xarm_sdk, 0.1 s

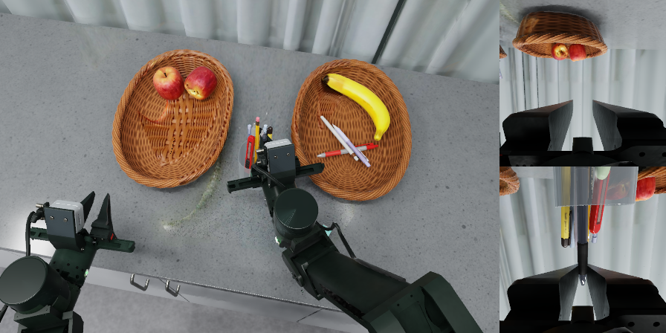R 434 25 161, 93 37 -7, -37 93 4, 9. L 284 292 159, 98 0 -19, 0 100 -1, 25. Camera 93 10 775, 42 5 -90, 14 -99 1
right.set_servo_cartesian([434.3, 24.9, 161.2, 153.4, 85.5, 174.9])
right.set_gripper_position(87)
left.set_servo_cartesian([283.6, 292.5, 159.0, -177.5, 78.9, -177.7])
left.set_gripper_position(249)

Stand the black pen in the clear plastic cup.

right.set_servo_cartesian([435.6, 20.1, 154.0, 150.5, 86.2, 171.1])
right.set_gripper_position(0)
left.set_servo_cartesian([283.6, 292.4, 158.9, -177.3, 78.8, -177.5])
left.set_gripper_position(255)
